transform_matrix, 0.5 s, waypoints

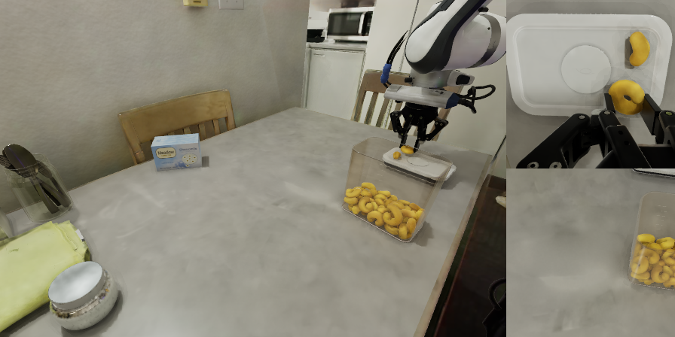R 485 -332 56, -3 -1 -100, 99 -10 -2, 32. Camera 350 437 374, 60 -61 -51, -72 -70 -2
matrix: 0.103 0.994 -0.025 0.485 0.995 -0.103 -0.014 -0.332 -0.017 -0.024 -1.000 0.056; gripper: 0.032

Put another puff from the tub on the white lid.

matrix: 0.105 0.994 -0.004 0.491 0.994 -0.105 -0.004 -0.329 -0.004 -0.004 -1.000 0.056
